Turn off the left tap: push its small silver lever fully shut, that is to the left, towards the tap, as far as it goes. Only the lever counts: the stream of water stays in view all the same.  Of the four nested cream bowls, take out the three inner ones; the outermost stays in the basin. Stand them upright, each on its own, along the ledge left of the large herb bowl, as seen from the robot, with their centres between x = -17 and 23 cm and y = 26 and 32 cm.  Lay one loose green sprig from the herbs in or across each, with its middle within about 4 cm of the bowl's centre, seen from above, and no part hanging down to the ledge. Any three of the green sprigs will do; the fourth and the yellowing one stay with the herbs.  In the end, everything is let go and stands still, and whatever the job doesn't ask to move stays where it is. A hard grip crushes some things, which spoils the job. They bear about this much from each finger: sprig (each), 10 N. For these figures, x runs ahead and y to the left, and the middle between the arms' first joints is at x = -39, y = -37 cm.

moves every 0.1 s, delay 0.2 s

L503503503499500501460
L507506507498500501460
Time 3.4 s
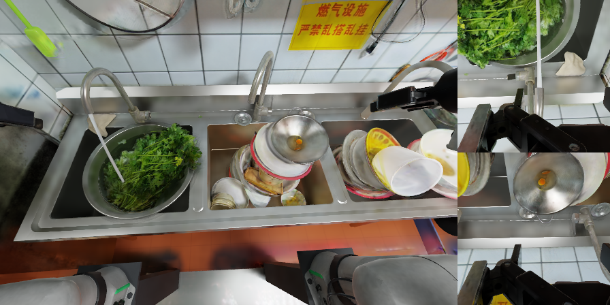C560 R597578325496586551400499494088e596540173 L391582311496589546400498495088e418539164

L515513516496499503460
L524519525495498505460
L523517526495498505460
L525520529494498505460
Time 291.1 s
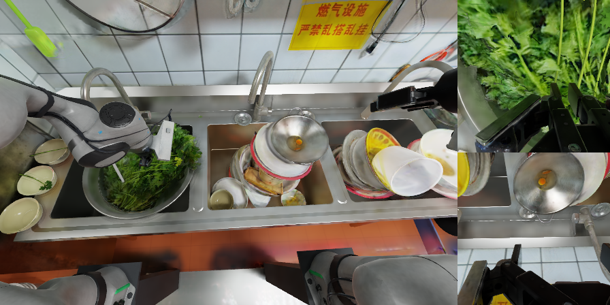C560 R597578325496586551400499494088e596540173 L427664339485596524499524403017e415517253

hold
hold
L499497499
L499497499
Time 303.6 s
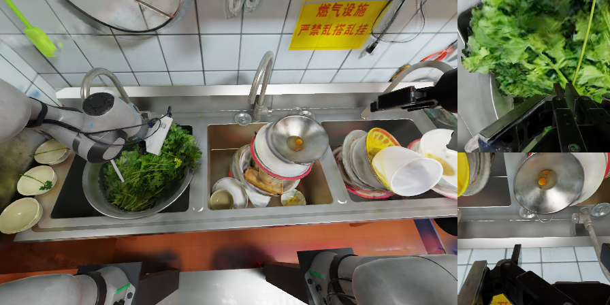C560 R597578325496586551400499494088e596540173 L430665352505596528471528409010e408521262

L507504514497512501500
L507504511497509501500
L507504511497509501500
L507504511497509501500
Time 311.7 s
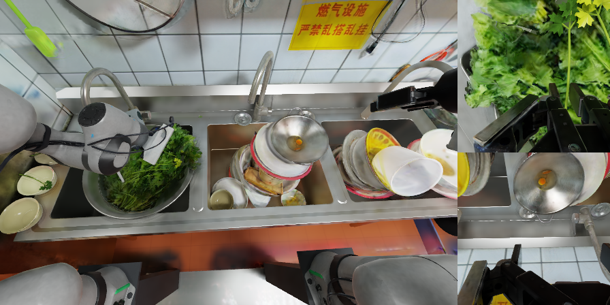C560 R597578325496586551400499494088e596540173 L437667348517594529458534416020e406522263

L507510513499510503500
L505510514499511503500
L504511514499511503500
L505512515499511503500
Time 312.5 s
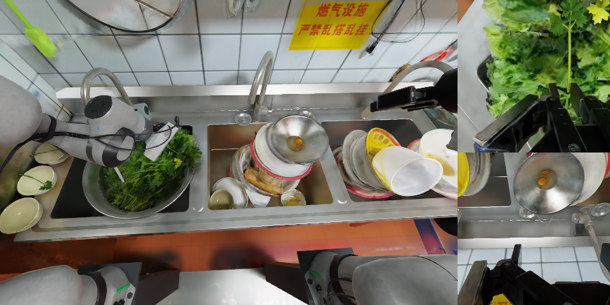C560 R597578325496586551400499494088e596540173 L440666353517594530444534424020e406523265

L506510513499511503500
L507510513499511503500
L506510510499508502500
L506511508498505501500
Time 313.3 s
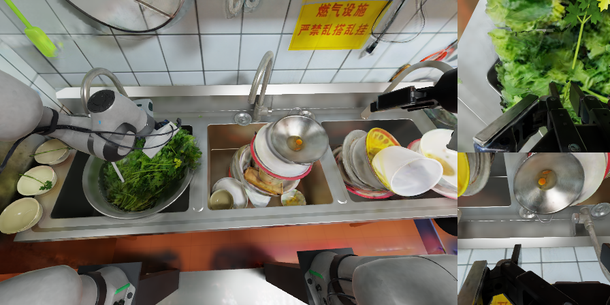C560 R597578325496586551400499494088e596540173 L441664357517594530434533433020e406523266

hold
hold
hold
hold
hold
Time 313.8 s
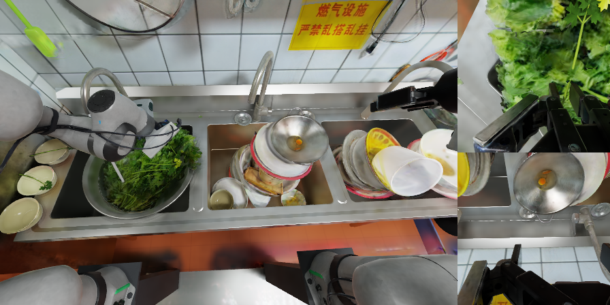C560 R597578325496586551400499494088e596540173 L441664357517594530433533433020e406523266

hold
hold
hold
hold
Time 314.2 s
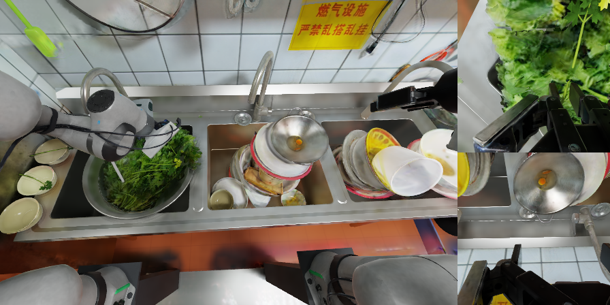C560 R597578325496586551400499494088e596540173 L440664357517594530434533433020e405523266

L499497499
L498494499
L496493500497501503500
L494494500494502506500
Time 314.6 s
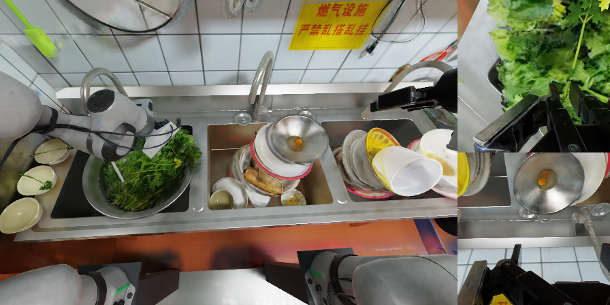C560 R597578325496586551400499494088e596540173 L441664357517594530434534433020e405523265

L493494502492503508500
L494492505492504510500
L495492507492505510500
L495492507492505510500
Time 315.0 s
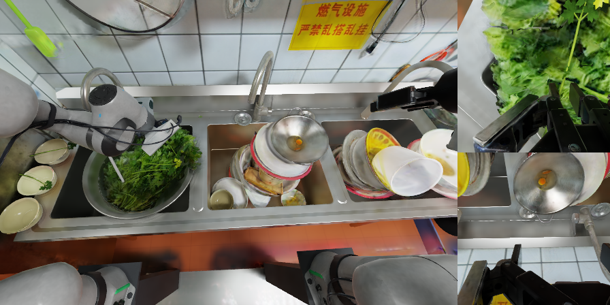C560 R597578325496586551400499494088e596540173 L439664356514596524432527431020e405523265

L494493507491504510500
L493495507491504510500
L494496507491504510500
L496498508491504510500
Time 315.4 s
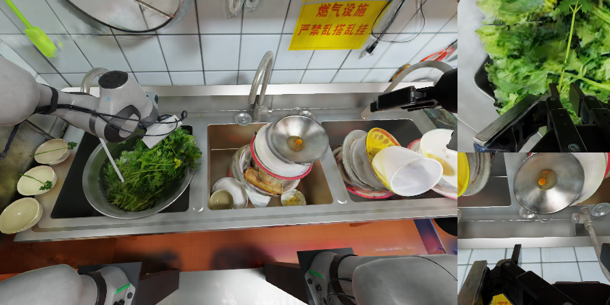C560 R597578325496586551400499494088e596540173 L437662358505599514427513433020e406523266

L497500508491504509500
L499502509490504509500
L501504509493503506500
L502506508496502503500
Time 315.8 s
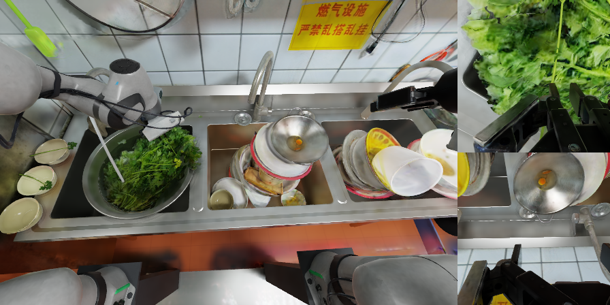C560 R597578325496586551400499494088e596540173 L435661358496600506424501435020e408523267

L503506506
L502506503
L502504502
L502503502
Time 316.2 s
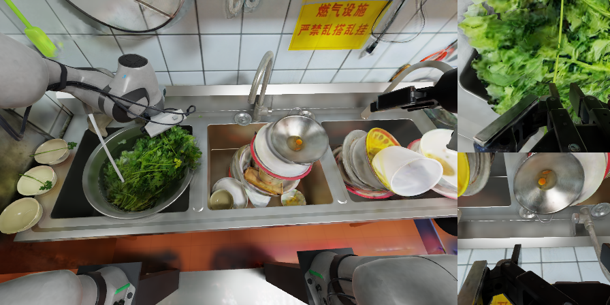C560 R597578325496586551400499494088e596540173 L435661360493600503423496436020e408525269

L503502502
L502502502
L502501501
hold
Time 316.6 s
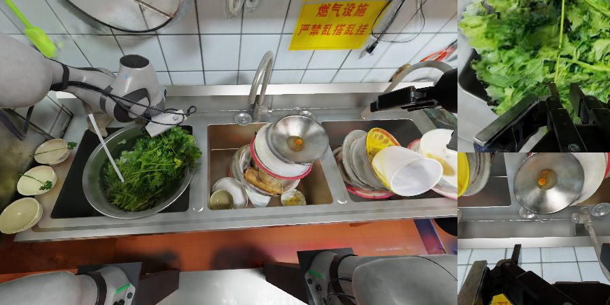C560 R597578325496586551400499494088e596540173 L436662360492600502423495436020e409526270

hold
hold
hold
hold
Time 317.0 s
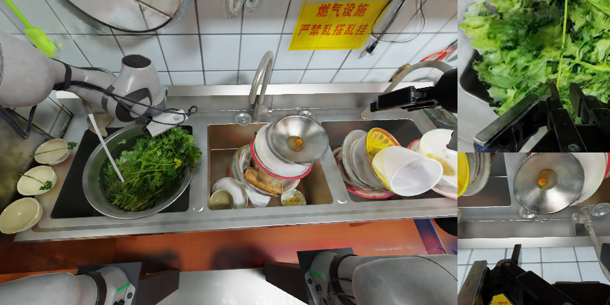C560 R597578325496586551400499494088e596540173 L436662360492600502423495436020e409526271

hold
L500502499
L500504499
L501506500
L501508500
L501507500
L501505501
L500503502501500500490
L499501502501500500490
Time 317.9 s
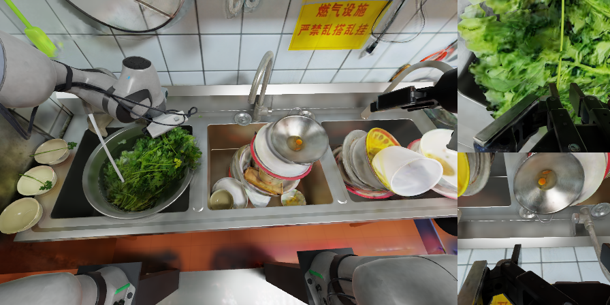C560 R597578325496586551400499494088e596540173 L436663360492600501423494436020e409526271

L499501501501500500490
L498501500
hold
hold
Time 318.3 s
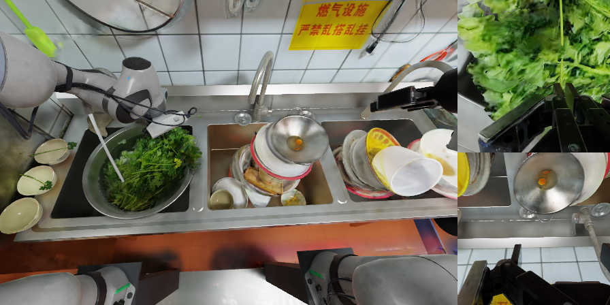C560 R597578325496586551400499494088e596540173 L435664360492600501423494436010e408527271

hold
hold
hold
hold
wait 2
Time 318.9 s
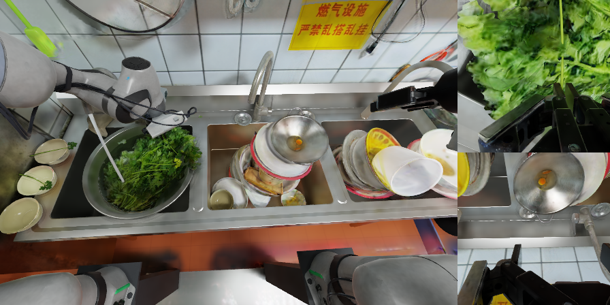C560 R597578325496586551400499494088e596540173 L435664360492600501423495436010e408527271

hold
hold
hold
L500501499
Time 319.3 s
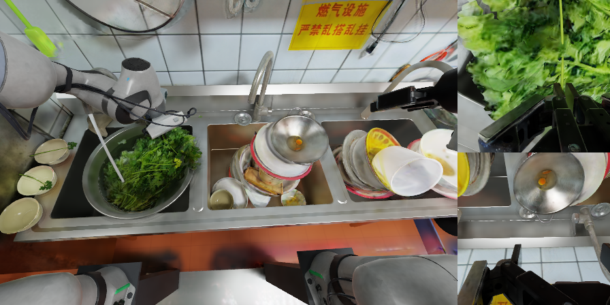C560 R597578325496586551400499494088e596540173 L435664360492600502423495436010e408527271

L500502499
L500502499
L500502499
L501502499
L501502499
L501502499
L501502499
L501502499
L501502499
L501502499
L501502499
L501502499
L501502499
L501502499
L501502499
L501502499
L501502499
L501502499
L501502499
L501502499
L501502499
L501502499
L501502499
L501502499
L501502499
L501502499
L501502499
L501502499
L501502499
L501502499
L501502499
L501502499
L501502499
L501502499
L501502499
L501501499
L501500499
L501500499500500500505
L501500499500500500505
L501500499500500500505
L501500498
L501500498
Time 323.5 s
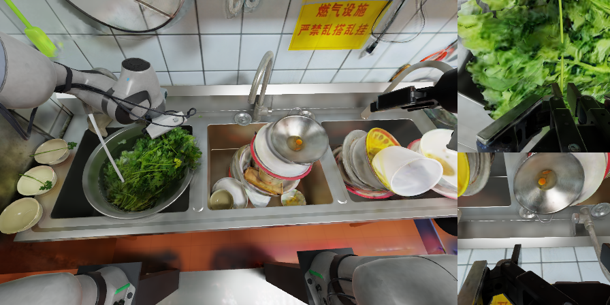C560 R597578325496586551400499494088e596540173 L435664360492600502423495437014e408527271

L501500498
L501500498
L501500498
L501500498
L501500498
L501500498500500500491
L501500498500500500491
L501500498500500500491
hold
L499500498
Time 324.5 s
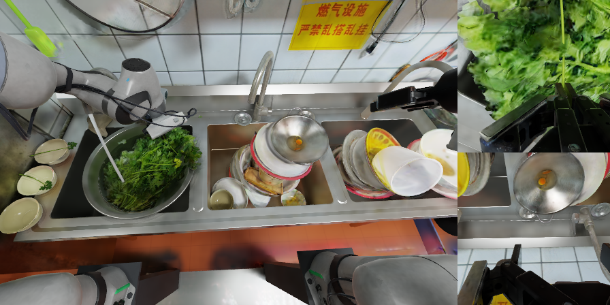C560 R597578325496586551400499494088e596540173 L435664360492600502423495437006e409527271

L499500498
L499500498
L499500498
L499500498
L499500498
hold
L499500498
L499500498
L499500498
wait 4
L499499499
L499499499499499500514
L500499499499499500505
L500499499499499500505
L502500500500499500493
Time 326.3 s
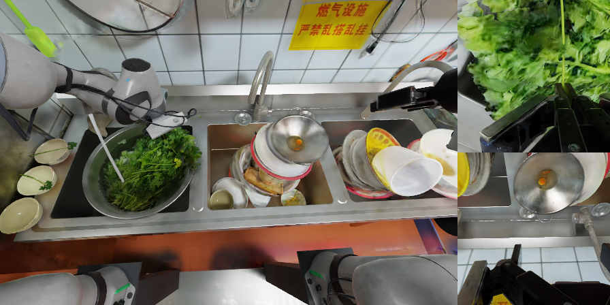C560 R597578325496586551400499494088e596540173 L435664360492600502423495437018e409526271

hold
hold
hold
hold
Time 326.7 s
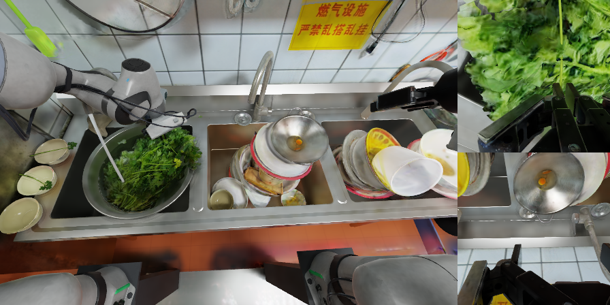C560 R597578325496586551400499494088e596540173 L435664360492600502423495436011e409526271

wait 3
L501499501500500500494
L501499501500500500494
L501499501500500500494
hold
L501499502
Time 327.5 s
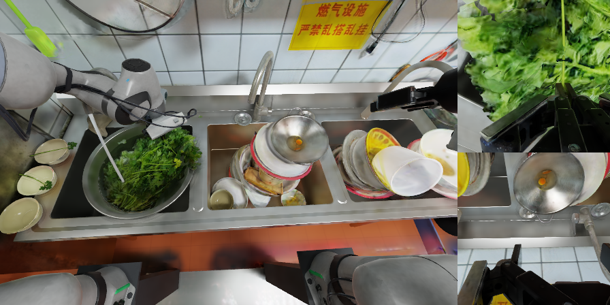C560 R597578325496586551400499494088e596540173 L435664359492600502423495436005e409526271

L501499502
L501499502
L501499502
L501499502
L501499502
L501499502
L501499502
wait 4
L498500501
L498500501
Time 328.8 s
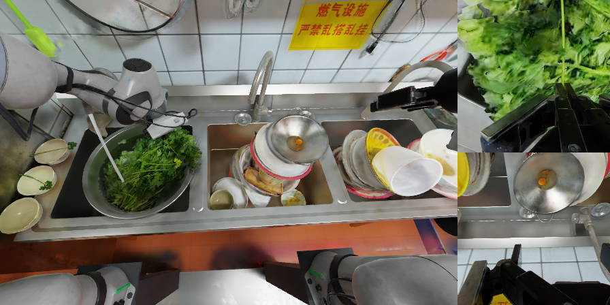C560 R597578325496586551400499494088e596540173 L435664360492600502423495436005e409526271

L498500501
L498500501
L498500501
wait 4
L500500500500500500514
L500500500500500500506
L500500500500500500506
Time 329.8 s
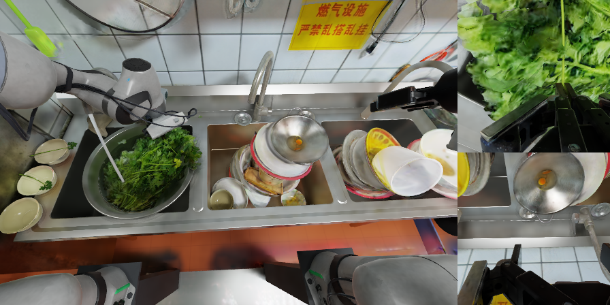C560 R597578325496586551400499494088e596540173 L435664360491600502423495436005e409526271

L500500500500500500494
hold
hold
hold
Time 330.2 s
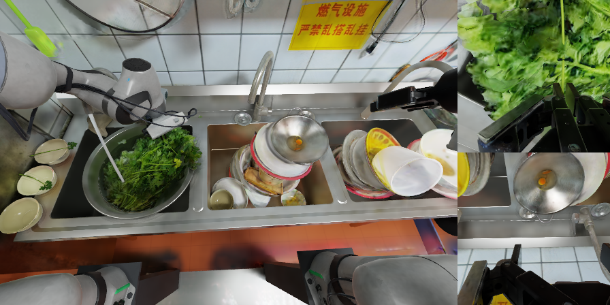C560 R597578325496586551400499494088e596540173 L435664360491600502423495436011e409526271

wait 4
L498501502
L496502504
L495503505
L496504505
L498504504
L499504503
L500504502
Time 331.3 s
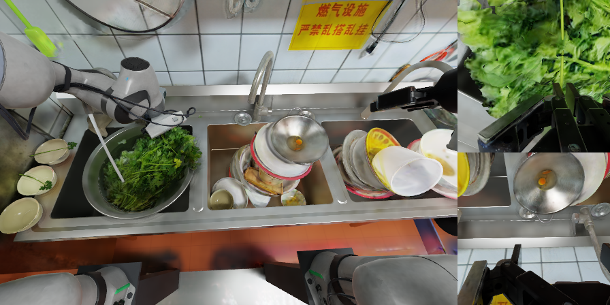C560 R597578325496586551400499494088e596540173 L434664361492600502424495435011e408526271

L499503502
L499503502
L499502502
hold
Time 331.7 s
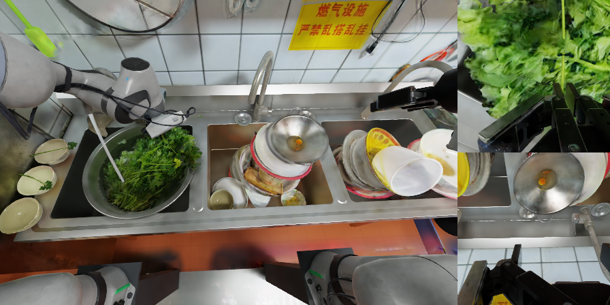C560 R597578325496586551400499494088e596540173 L434664361492600502424495435011e408527272

hold
hold
hold
hold
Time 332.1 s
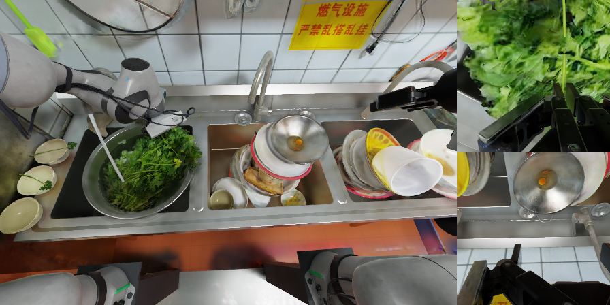C560 R597578325496586551400499494088e596540173 L434665361492600502424495436011e408527272

L501500499500500500494
L501500499500500500494
L501500499500500500494
hold
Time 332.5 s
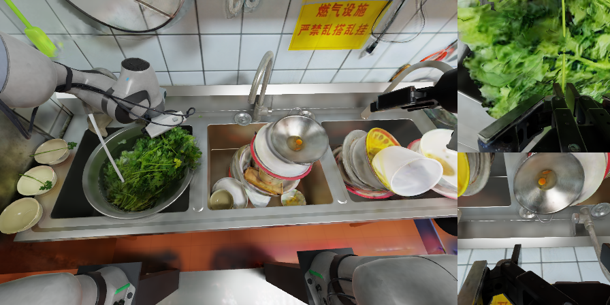C560 R597578325496586551400499494088e596540173 L434665361492600502423495436006e408527272

hold
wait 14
L500499500500500500514
L500499500500500500506
L500499500500500500505
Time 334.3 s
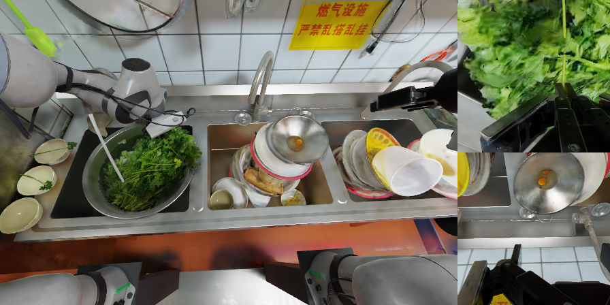C560 R597578325496586551400499494088e596540173 L434665361492600502423495436006e408527272

L501500499500500500493
hold
hold
hold
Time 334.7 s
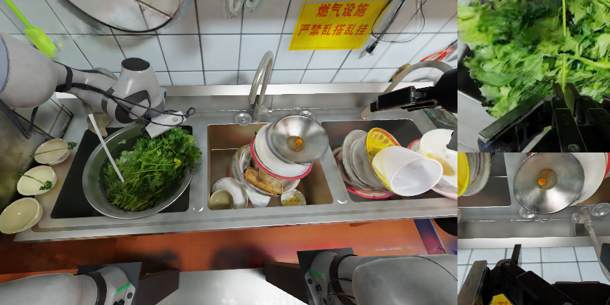C560 R597578325496586551400499494088e596540173 L434665361491600502423495436011e408527272

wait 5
L500500499500500499494
L500500499500500499494
L500500499500500499494
hold
hold
hold
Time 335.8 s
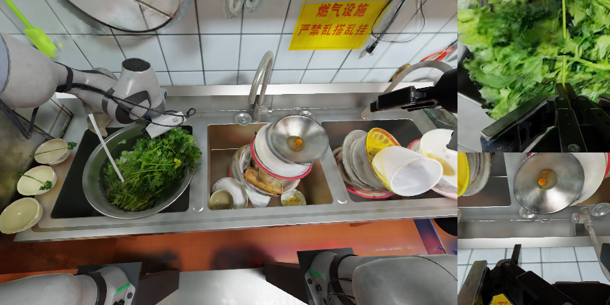C560 R597578325496586551400499494088e596540173 L434665361491600502423494436005e408527272

hold
hold
hold
hold
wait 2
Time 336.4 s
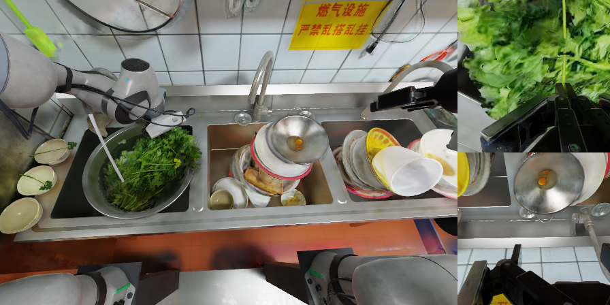C560 R597578325496586551400499494088e596540173 L434665361492600502423495436005e408527272

hold
hold
hold
hold
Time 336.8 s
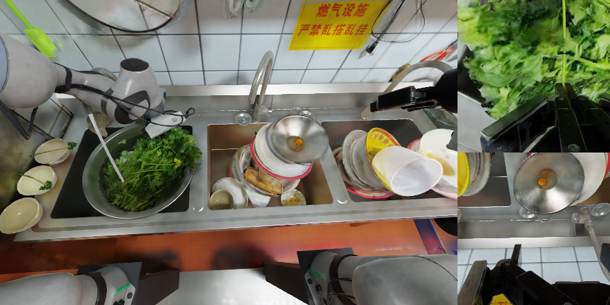C560 R597578325496586551400499494088e596540173 L433665361492600502423495436005e408527272

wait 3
L499499500500500501514
L500499500500500501506
L500499500500500501506
L500501499499500501494
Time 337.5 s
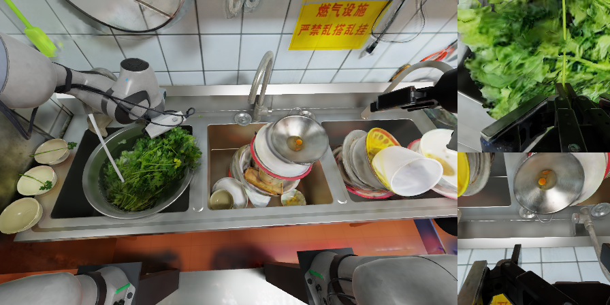C560 R597578325496586551400499494088e596540173 L434665361492600502423495436012e408527272

hold
hold
hold
hold
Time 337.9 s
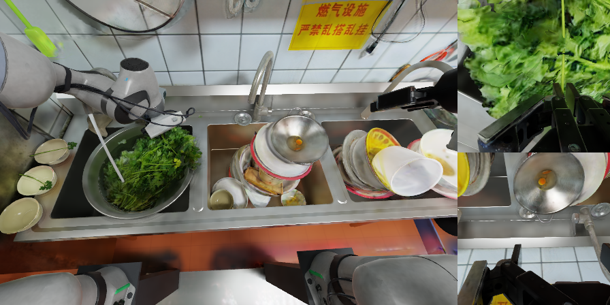C560 R597578325496586551400499494088e596540173 L434665361492600502423495436011e408527272

hold
L501500502
L500500502
L500500502500500500493
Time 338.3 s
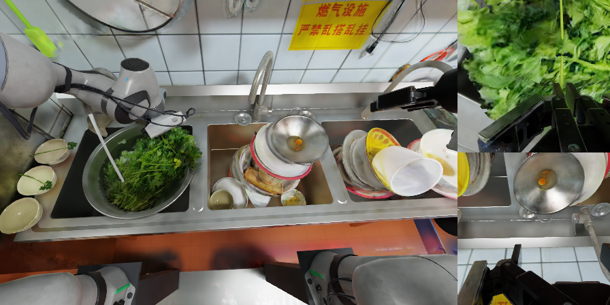C560 R597578325496586551400499494088e596540173 L434665360492600501423494437011e408527272

L500500502500500500493
L500501502500500500493
L499501502
L499501502
L499501502
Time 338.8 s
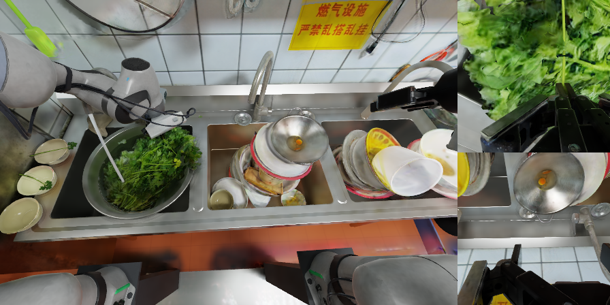C560 R597578325496586551400499494088e596540173 L434664361492600501423494437005e408527272

L499501502
L499502501
L500502501
L500502501
L501502501
L501502501
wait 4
L498490500
L496480500
L496480500
L497482498
L497486495
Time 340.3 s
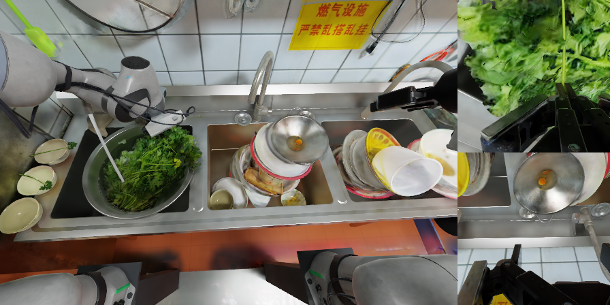C560 R597578325496586551400499494088e596540173 L433663362492600501423494437005e408527272

L498489493
L498490492
L498491492
L498491492
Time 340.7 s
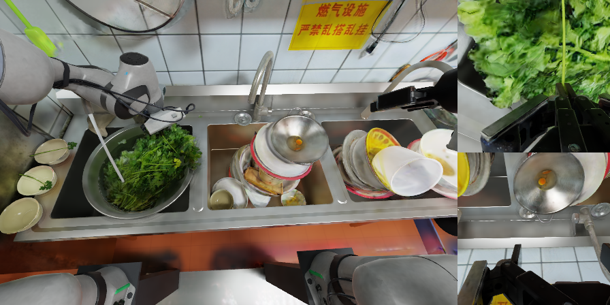C560 R597578325496586551400499494088e596540173 L433662363492600501423494437005e408526271

L498493493
L499496493
L499499495
L499501497
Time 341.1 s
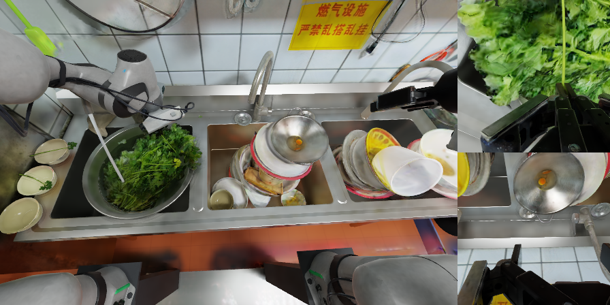C560 R597578325496586551400499494088e596540173 L433659362491600501423494437005e409525270

L500502500
L501502502
L502502503
L502501503
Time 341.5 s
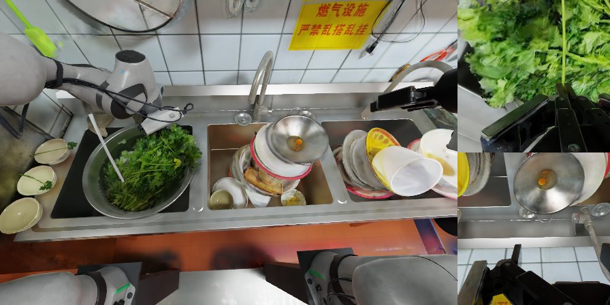C560 R597578325496586551400499494088e596540173 L432659360491600501423494437005e409525268

L502501503
L502501503
L501502503
L501502503
L501502503
L501502502
L501502502
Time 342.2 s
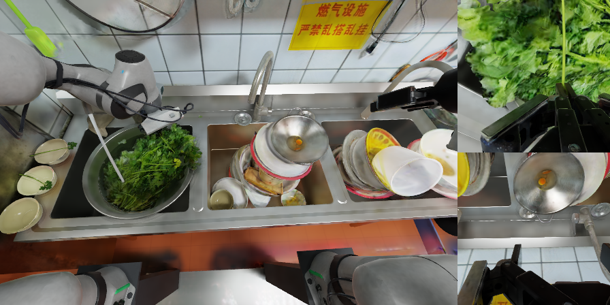C560 R597578325496586551400499494088e596540173 L433659361492600501423494437005e409525269

L501502502
L501502502
L500502502
L500501502
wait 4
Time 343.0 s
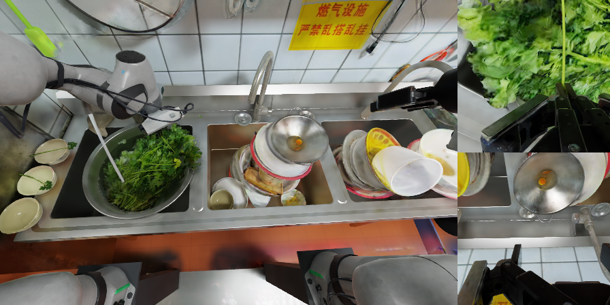C560 R597578325496586551400499494088e596540173 L433660361492600501423495437005e409525269

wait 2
L497500496
L495500493
L493499490
L492499488
L491499486
L490497485
